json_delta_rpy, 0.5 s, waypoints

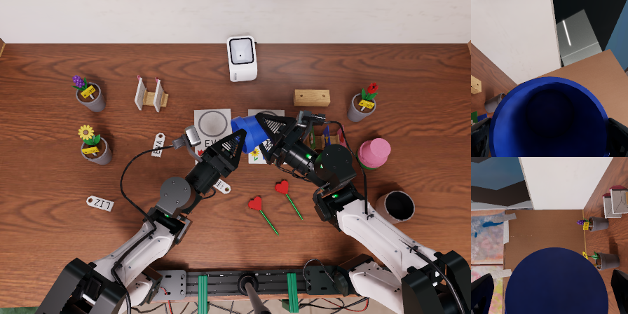R 329 -25 273, 64 77 -1, -2 0 -100, 86. L 305 22 271, 74 -66 13, -30 -15 94, 82. Camera 32 51 926, 33 -3 -94, -2 -100 3

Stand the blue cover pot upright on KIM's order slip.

{"right": {"position": {"x": -32.1, "y": -38.5, "z": -2.9}, "rotation": {"roll": -1.8, "pitch": -0.9, "yaw": 0.3}, "grip": 0.95}, "left": {"position": {"x": -0.9, "y": 0.1, "z": 1.5}, "rotation": {"roll": -0.1, "pitch": -0.2, "yaw": 0.4}, "grip": 0.45}}
